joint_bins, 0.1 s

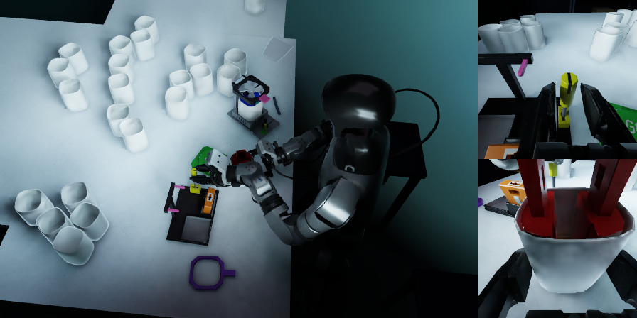R joints -10 -33 43 -8 28 1 -8, 277 -33 39, 77 56 -31, 59 -81 0, 72. L joints -32 10 -28 -2 -29 26 55, 393 71 104, 95 19 -26, 19 -98 0, 28. Camera 58 608 1090, 20 -53 -83, -94 -35 0

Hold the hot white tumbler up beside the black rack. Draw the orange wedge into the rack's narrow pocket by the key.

128 128 128 128 128 128 128 190 128 128 128 128 128 128 128 94
